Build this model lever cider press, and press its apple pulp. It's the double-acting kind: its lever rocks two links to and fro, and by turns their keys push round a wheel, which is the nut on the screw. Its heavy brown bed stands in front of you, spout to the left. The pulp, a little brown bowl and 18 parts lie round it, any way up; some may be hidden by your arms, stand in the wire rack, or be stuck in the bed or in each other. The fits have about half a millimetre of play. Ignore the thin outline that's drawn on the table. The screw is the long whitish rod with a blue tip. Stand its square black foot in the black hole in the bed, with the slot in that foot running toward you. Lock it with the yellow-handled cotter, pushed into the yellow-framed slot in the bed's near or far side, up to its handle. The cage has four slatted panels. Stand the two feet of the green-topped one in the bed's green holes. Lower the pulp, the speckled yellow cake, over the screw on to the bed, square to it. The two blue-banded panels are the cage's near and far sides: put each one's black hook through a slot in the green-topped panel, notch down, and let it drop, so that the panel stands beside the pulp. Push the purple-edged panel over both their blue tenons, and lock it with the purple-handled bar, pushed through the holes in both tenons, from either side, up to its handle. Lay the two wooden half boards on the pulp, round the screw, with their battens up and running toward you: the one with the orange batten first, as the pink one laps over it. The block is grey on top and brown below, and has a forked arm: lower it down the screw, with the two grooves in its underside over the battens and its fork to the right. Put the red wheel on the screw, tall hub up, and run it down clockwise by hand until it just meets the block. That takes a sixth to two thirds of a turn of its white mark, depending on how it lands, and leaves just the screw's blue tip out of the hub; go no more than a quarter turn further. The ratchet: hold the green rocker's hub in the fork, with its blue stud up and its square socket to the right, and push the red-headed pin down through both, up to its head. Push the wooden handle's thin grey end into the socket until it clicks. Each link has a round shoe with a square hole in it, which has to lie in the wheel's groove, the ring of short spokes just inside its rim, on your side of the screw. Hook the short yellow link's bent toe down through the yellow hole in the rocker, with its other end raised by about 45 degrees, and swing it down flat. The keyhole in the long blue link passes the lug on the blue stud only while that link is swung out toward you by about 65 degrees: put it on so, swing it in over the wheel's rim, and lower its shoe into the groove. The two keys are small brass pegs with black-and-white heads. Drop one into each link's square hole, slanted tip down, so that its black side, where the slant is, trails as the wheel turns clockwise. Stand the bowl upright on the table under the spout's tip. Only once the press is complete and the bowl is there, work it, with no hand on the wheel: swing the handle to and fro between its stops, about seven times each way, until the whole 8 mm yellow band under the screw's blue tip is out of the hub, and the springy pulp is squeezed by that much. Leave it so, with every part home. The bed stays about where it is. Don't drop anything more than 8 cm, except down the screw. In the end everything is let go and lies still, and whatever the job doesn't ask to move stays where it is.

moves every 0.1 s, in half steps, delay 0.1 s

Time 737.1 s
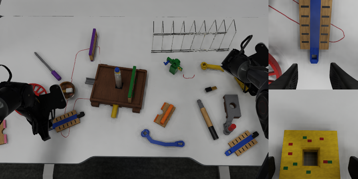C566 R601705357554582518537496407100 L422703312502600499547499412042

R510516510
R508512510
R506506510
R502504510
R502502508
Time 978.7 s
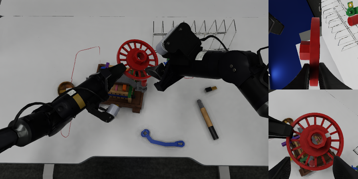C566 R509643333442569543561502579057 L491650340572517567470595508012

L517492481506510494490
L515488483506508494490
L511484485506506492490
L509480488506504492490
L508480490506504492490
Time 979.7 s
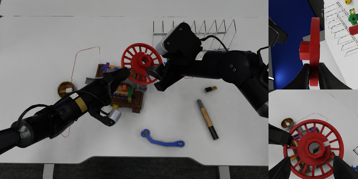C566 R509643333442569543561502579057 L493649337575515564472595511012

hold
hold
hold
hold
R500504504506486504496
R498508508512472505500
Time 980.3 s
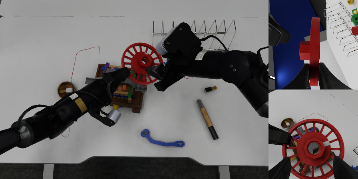C566 R509643333442569543561502579056 L493649337576513564473595512012

R498514510516460507500
R496522506514456509500
R494524504514454509500
R494522502517454511500
R484520501510468510500
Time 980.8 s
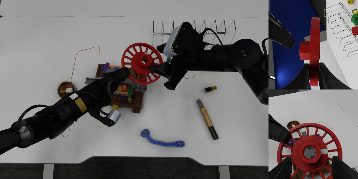C566 R509645336429561535539493592054 L493649337576513564473596512012

R478516501504482506500
R474514499498492504500
R480508497496494504500
R482506499498496504500
R482504501
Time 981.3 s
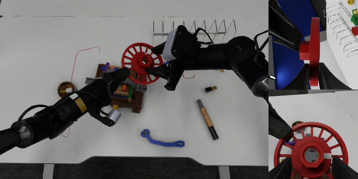C566 R506649336424559529530491595054 L493649337576513564473596512012

R480506503
R480506505
R480506505
R484504505
R490500502
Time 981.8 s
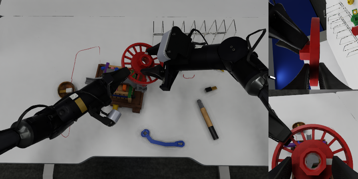C566 R503651337424558528529491595054 L493649337576513564473596512012

R494498502
R496496500
R496496500
R496498500
R496498500
hold
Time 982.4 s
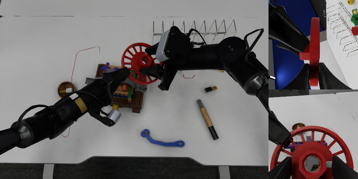C566 R502651337423558529529492595054 L493649337576513564473596512012

hold
R500500498500500500460
R500500498500500500460
R500500500500500500461
R500500498500500500467
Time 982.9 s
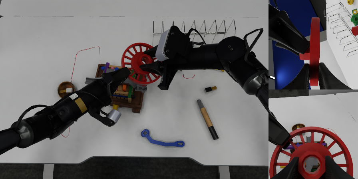C566 R502650337423557529529492595034 L493649337576513564473596512012

R500500498500500500467
R500500500500500500467
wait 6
L500500502500500500514
L500500500500500500512
L500500500500500500508
hold
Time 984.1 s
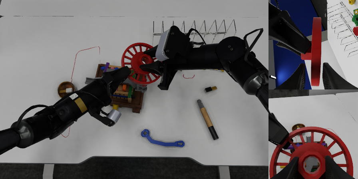C566 R502650337423557529529492595034 L494648337576512564474596513023

L500504502
L500504500
hold
L500504502
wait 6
L479498485
L459494470
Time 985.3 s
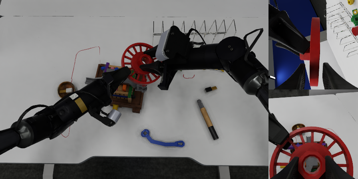C566 R502650337423557529529492595034 L493649337576513564473596512023

L437492469498492500500
L427490473496488500500
L424486501492478498500
L423486524490472496500
L435488529492472496500
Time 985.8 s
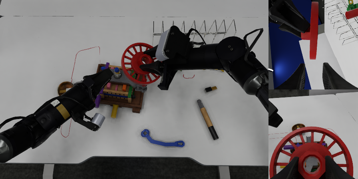C566 R502650337423557529529492595034 L480646335570514570473596508023

R490502502492506494490 L431486533490470492500
R480506505483510487490 L428480537490466490500
R478504507481512485490 L435478533492470490500
R481506515483518483490 L431474531493470488500
R481506521485524481490 L425470529493468488500
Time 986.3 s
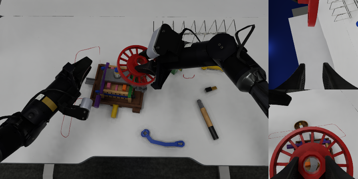C566 R499652337428564526532498595034 L465644342553517583476597495023

R485506521487524483490 L435472525494472490500
R485506525489528482490 L433472521491472486500
R483508529489532482490 L425470521489470484500
R487504527493528486490 L437474515491474486500
R485508529493532488490 L434474511489472482500
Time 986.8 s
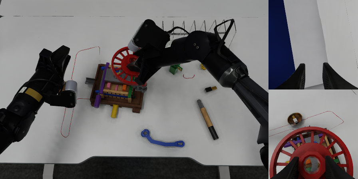C566 R494654339442576528547503588034 L450640347536520591486598484023

R481510531495536488490 L426472509489470478500
R485504529500530492490 L442476507491476482500
R481508529502534492490 L442476503491478480500
R477512529504538492490 L436474499487474475500
R471518529504546492490 L430474495485472469500
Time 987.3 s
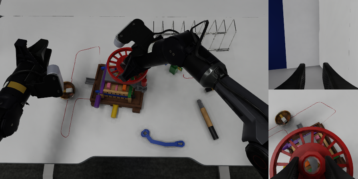C566 R490659343455583534564503577034 L436637349521524595502597475023

R467524528506548494490 L434476491482472465500
R465528526510546498490 L441482487482476461500
R463528522514544499490 L449486482480478459500
R475512519512530501490 L461492478480482457500
R487494519510516504490 L471496473480486457500
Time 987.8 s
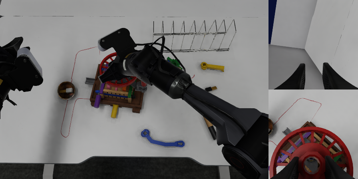C566 R482669345475585546586497551034 L421635346509535593535587464023

R493482518510504504490 L485502471480492457500
R499482516510502502490 L495508468480494457500
R499482516508500502490 L504514466480496457500
R499482516508500502490 L510518463480498457500
R499486512506500502490 L518522463480500455500
